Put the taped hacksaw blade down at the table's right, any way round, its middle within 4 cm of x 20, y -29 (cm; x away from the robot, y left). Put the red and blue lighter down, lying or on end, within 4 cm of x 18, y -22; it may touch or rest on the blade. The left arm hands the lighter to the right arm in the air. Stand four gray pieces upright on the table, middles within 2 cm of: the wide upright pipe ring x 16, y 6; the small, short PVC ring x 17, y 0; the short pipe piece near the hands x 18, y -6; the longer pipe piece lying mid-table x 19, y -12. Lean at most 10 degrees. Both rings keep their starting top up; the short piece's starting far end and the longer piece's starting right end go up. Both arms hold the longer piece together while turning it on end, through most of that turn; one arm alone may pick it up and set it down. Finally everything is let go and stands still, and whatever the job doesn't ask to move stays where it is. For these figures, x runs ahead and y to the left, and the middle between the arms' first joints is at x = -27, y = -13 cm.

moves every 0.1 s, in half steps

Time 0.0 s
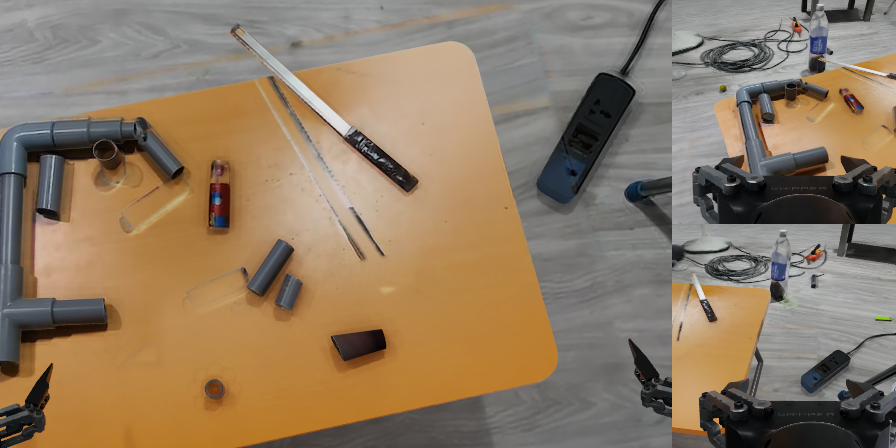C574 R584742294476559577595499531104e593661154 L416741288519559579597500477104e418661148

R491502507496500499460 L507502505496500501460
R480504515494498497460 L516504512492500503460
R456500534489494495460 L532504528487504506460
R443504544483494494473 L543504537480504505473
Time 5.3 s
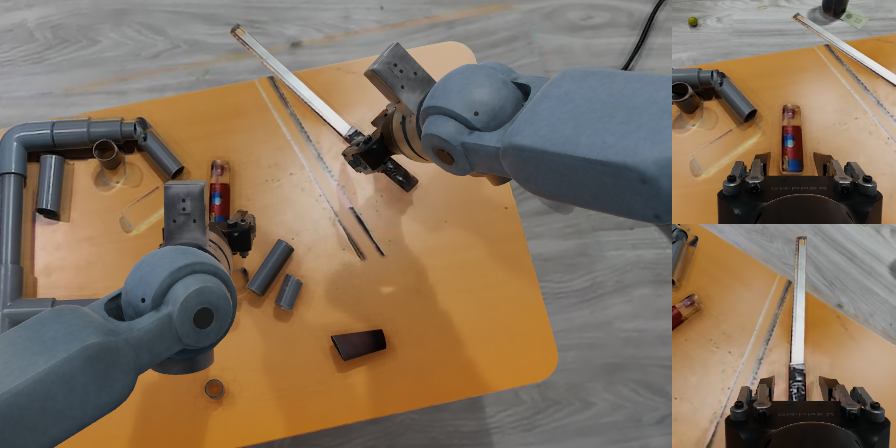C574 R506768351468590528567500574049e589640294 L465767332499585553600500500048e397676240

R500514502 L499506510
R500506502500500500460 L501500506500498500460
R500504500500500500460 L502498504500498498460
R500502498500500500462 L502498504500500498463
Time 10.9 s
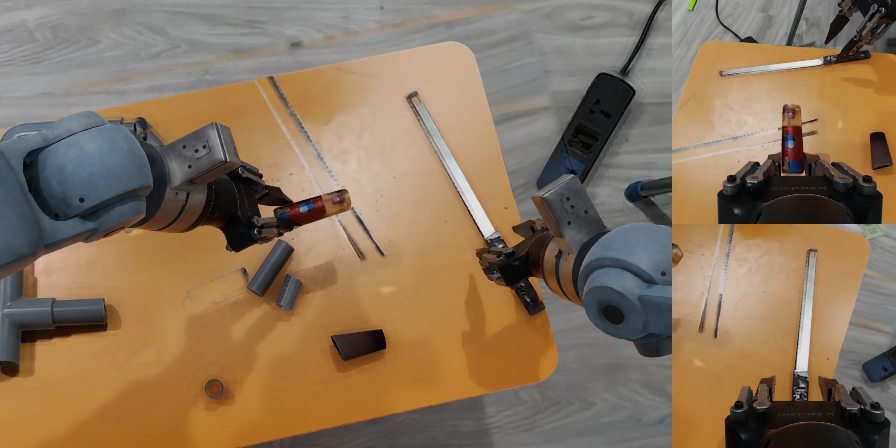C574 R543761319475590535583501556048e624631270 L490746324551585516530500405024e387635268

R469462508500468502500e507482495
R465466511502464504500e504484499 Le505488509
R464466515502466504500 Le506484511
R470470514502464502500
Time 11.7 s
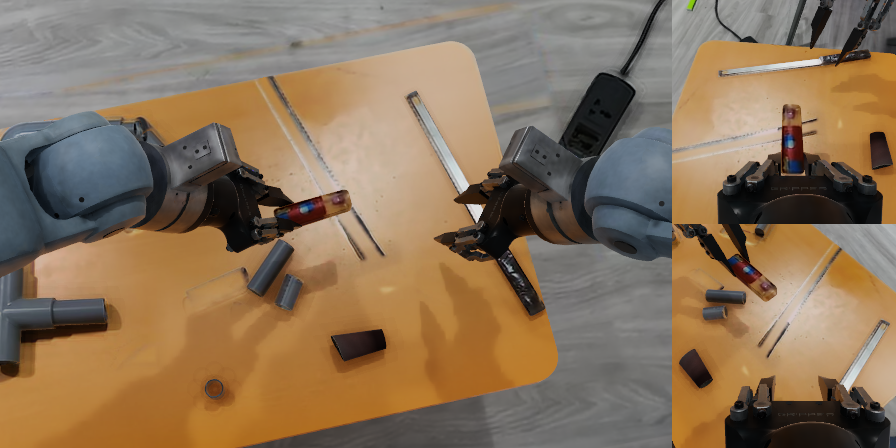C574 R528749321456588517542503590048e621622276 L490746324551585516530500405024e388633269

R464472519504464503500 Le503488510
R466474518504464503500 Le505486509
R464478517502464502500
R460478519502464502500e468498530
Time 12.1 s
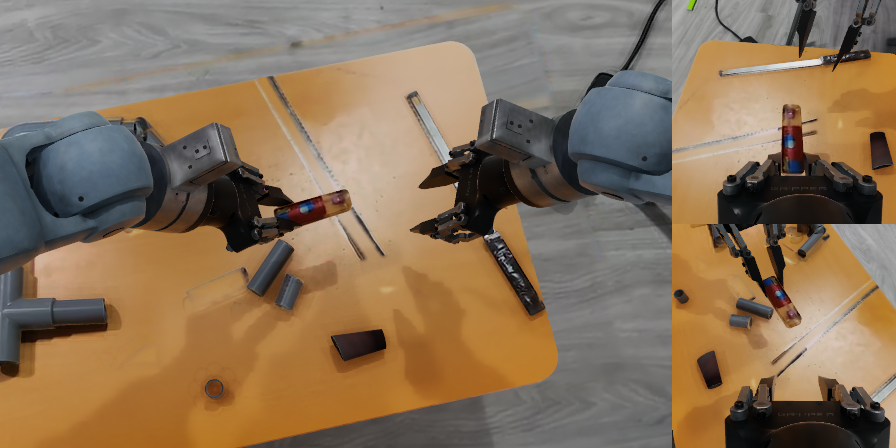C574 R520744323451587505516503599048e615619282 L490746324551585516530500405024e388632270

R460480521504464503500e467502528
R460482519502464504500
R477490513502480502500
R482488518504484501500
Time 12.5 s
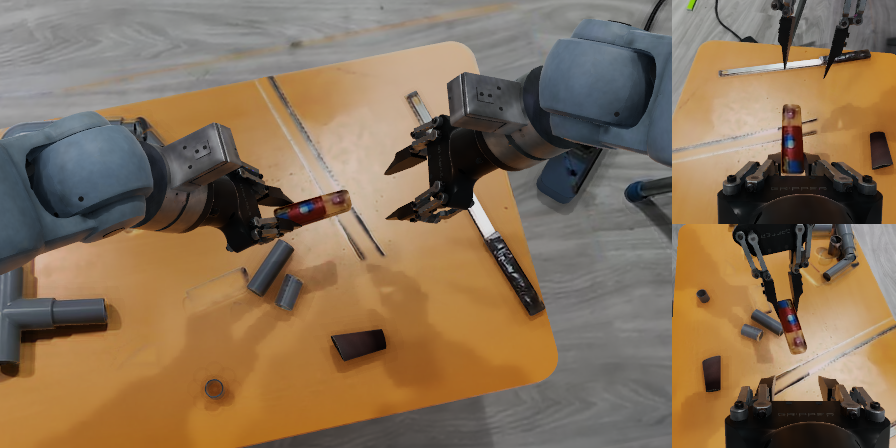C574 R513741325448586496495502600048e609619287 L490746324551585516530500405024e388632270

R479490511502478502500 Le505488507
R474486515502478502500 Le505486509
R488492514502488500500
R491494511502490500500
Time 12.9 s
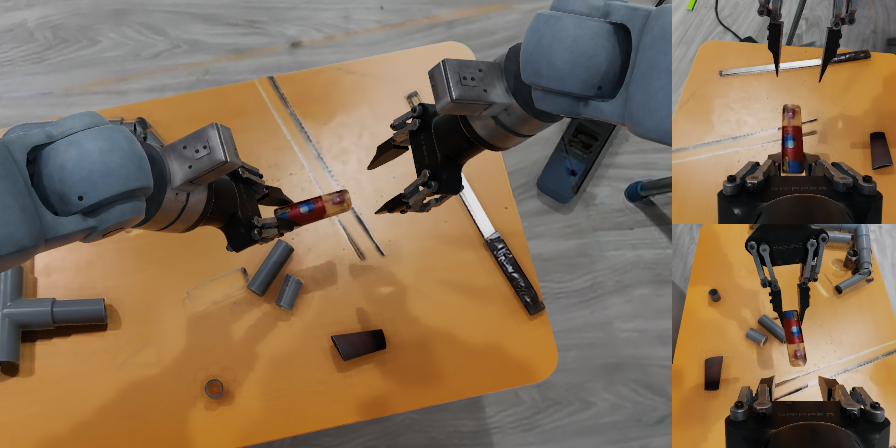C574 R509739326448585490483501598048e604618291 L490746324551585516530500405024e389630271

R489494507502488500500
R487492510502488502500
R487492510502490502500e489506507
R491494509502492500500
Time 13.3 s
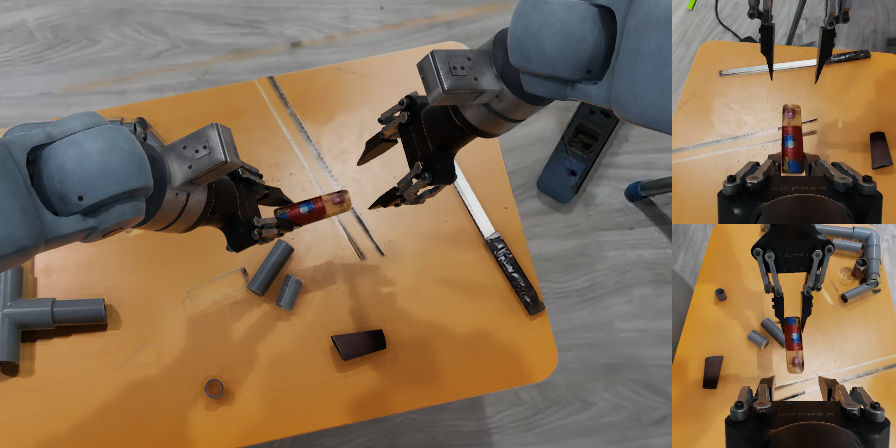C574 R507738327449585486475500597048e601618293 L490746324551585516530500405024e389630271

R489496506500492500500
R488496504500492500500
R493496505 Le503492506
R499498504 Le503492506
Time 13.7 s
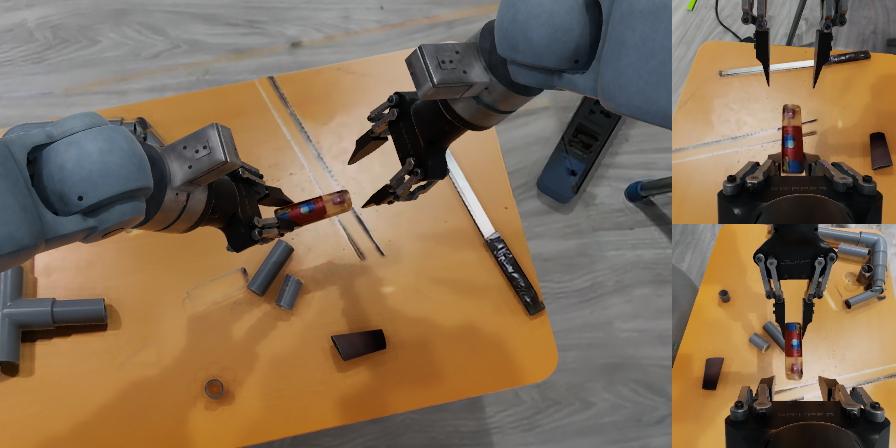C574 R505737327449585484471501596048e599619294 L490746324551585516530500405024e389629272

R501498504
R501498504
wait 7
R494506499
R489512495
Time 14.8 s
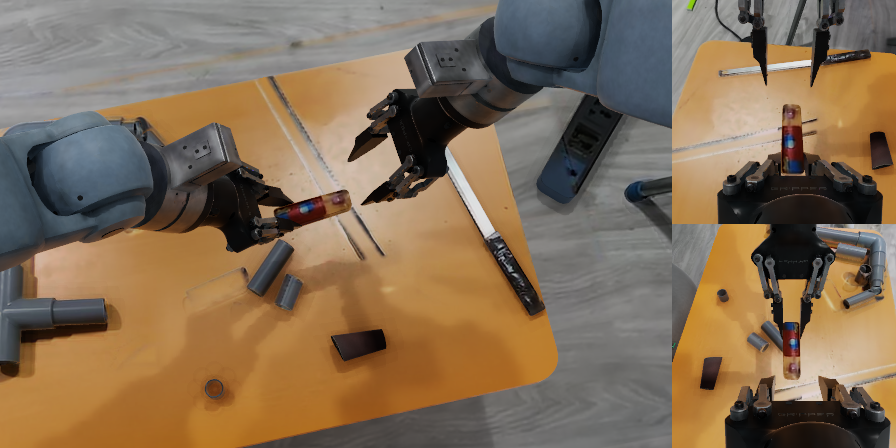C574 R505738328449585485471500596048e598619294 L490746324551585516530500405024e389629272

R483522490
R482528488
R482526488
R489518493
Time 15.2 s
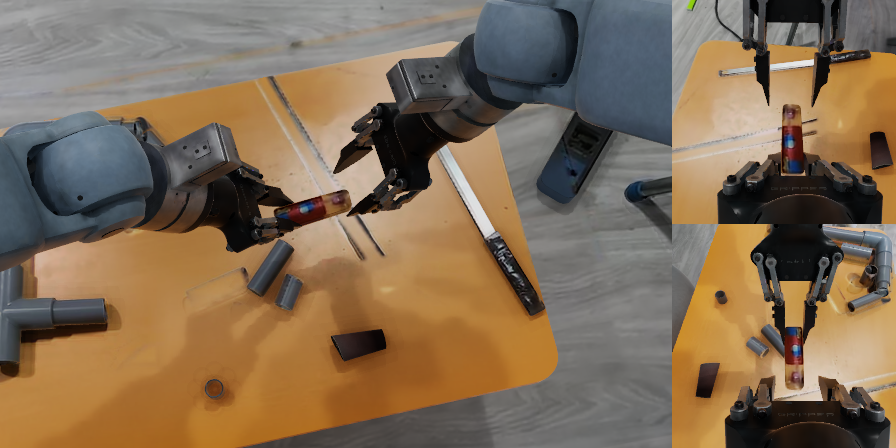C574 R501742326449585484470500596048e596621295 L490746324551585516530500405024e389629272

R491514495
R494514497
R491516493
R491516495
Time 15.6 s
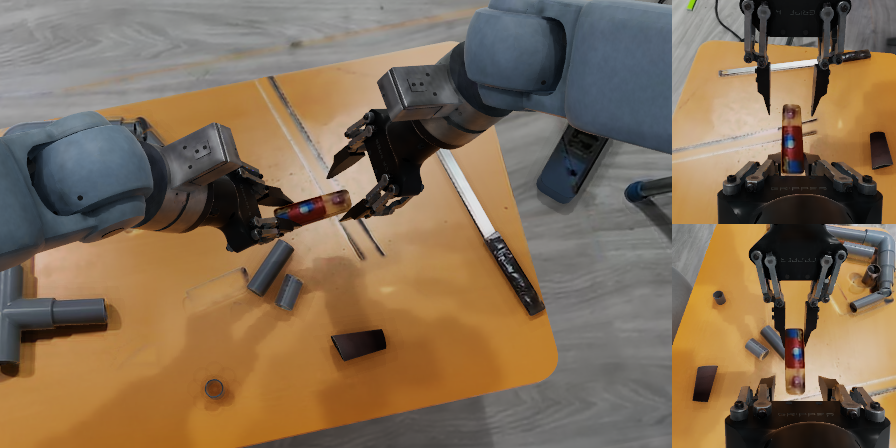C574 R499744325449585484471500596048e594623296 L490746324551585516530500405024e389629272

R493514495
R496512497
R498510498
R498508498500500500460
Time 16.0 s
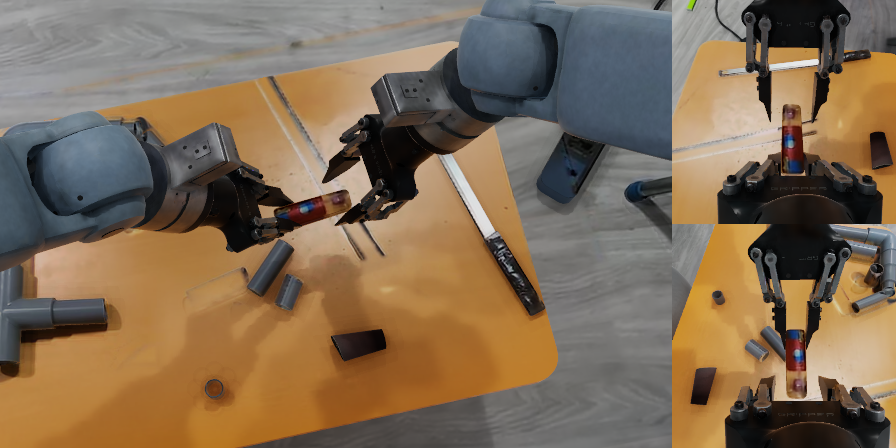C574 R498745325449585484471500596048e593624296 L490746324551585516530500405024e389629272

R500506498500500500460
R500504498500500500463
R500502498500500500479
R500502498500500500479
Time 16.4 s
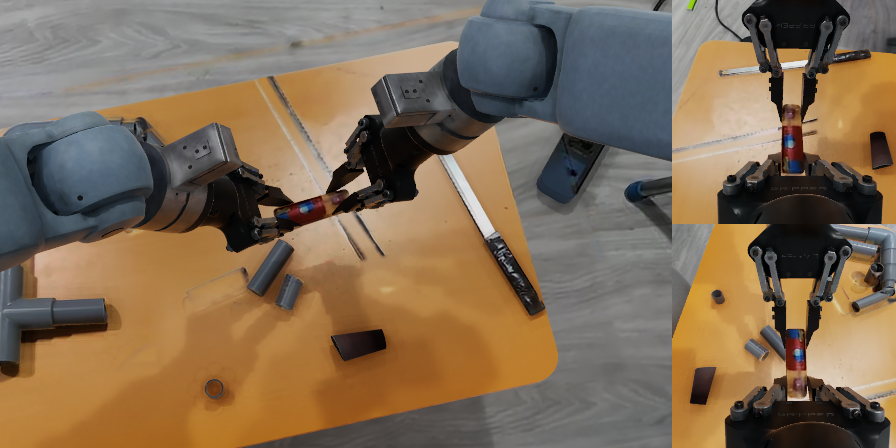C574 R498746325449585484471500596022e593624296 L490746324551585516530500405024e389629272

R500502498500500500479
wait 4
L502498500500500500525
L502498500500500500525
L502498500500500500522
L500500502500500500507
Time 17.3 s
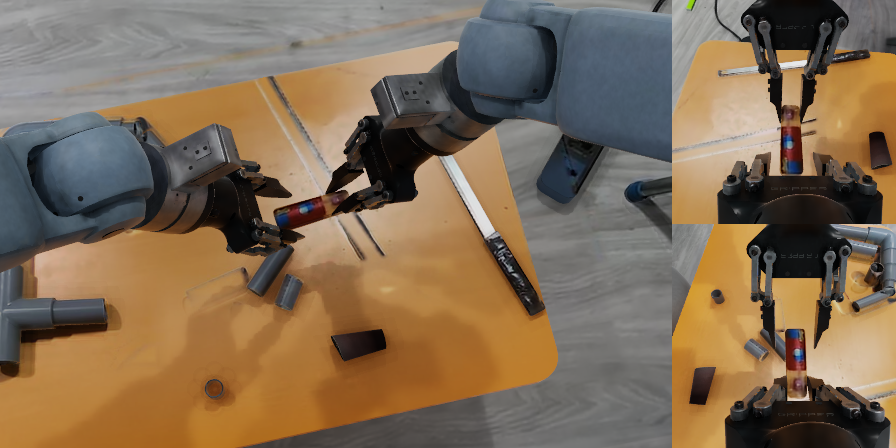C574 R498746325449585485471500596022e594625296 L490746324551585516530500405048e389629272

hold
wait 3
R510504501500504500490 L496494501
R520510501500510500490 L494488499
R545524504500520500490 L487486494498496502500
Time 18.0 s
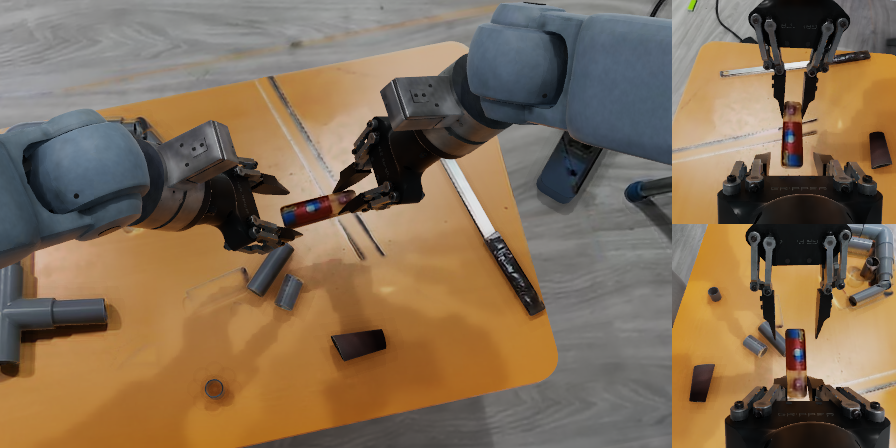C574 R501747325448585488476499597022e596625294 L489745324551585516531499405048e388628272

R559534502498524500490 L485488490497492504500
R548528498498518500490 L489492493499494504500
R544524498500518500490 L491500491497490506500
R551526504500524500490 L488506487493484509500
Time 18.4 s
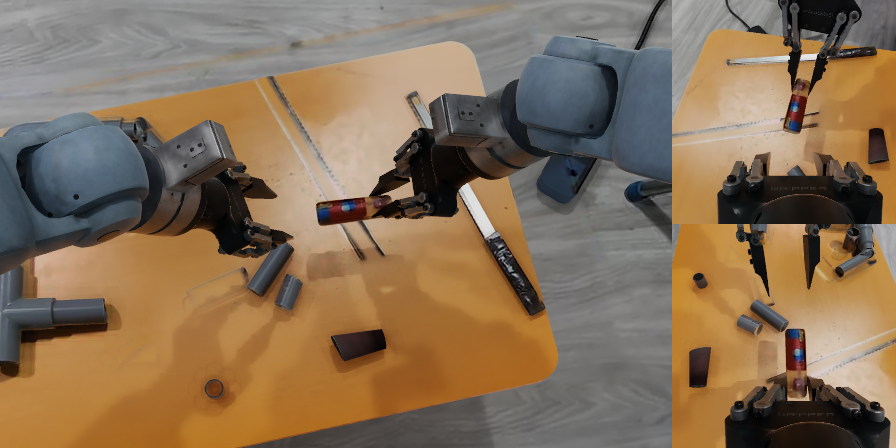C574 R511753326447585495490500600022e604628289 L486744322545587517538499407048e387627271

R559532502498526500490e547526462 L492508485493484507500e507490509
R557536501500524500490e543530460 L492516483491482509488e512490517
R557538503500526500490 L488524481490478515488
R544530500500518500490 L492520483491482511491
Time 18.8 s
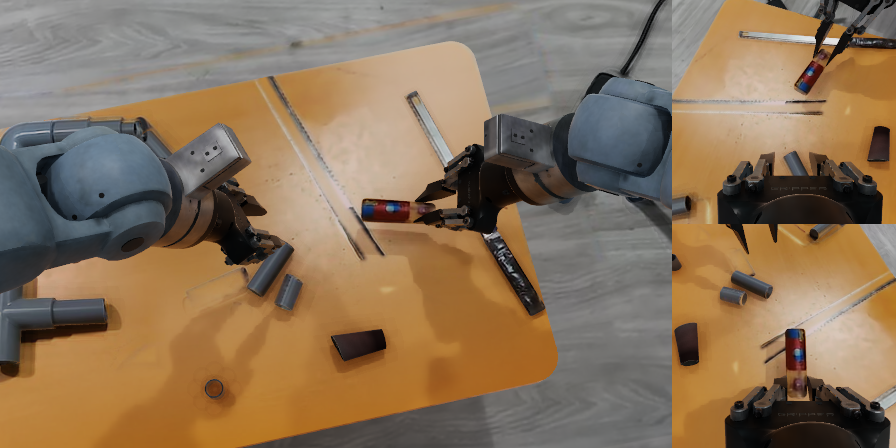C574 R523760326447585504508500600022e612632283 L484747320536592517551496414038e390627273

R528530500500512500490 L495520478491480511500
R521534505500510500490 L487526479488474516500e528496529
R517534504500508500490 L494530472486472516500e537494538
R507526505 L484530482488472518500
